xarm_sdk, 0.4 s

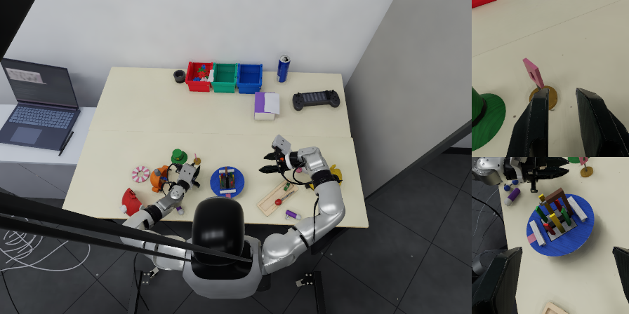R 320 -121 193, 9 86 -51, 88 -31 -36, 64. L 374 143 57, 89 -33 -31, -39 -90 -19, 20. Camera -110 -47 1058, 47 3 -88, 2 -100 -2
right.set_servo_cartesian([320.2, -121.3, 192.5, -145.0, -51.5, 41.8])
right.set_gripper_position(652)
left.set_servo_cartesian([374.0, 142.7, 56.9, -148.0, -68.8, -53.9])
left.set_gripper_position(199)

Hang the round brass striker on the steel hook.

right.set_servo_cartesian([320.1, -121.6, 192.2, -145.1, -51.4, 41.8])
right.set_gripper_position(648)
left.set_servo_cartesian([375.1, 155.5, 43.0, -166.2, -74.0, -31.3])
left.set_gripper_position(200)
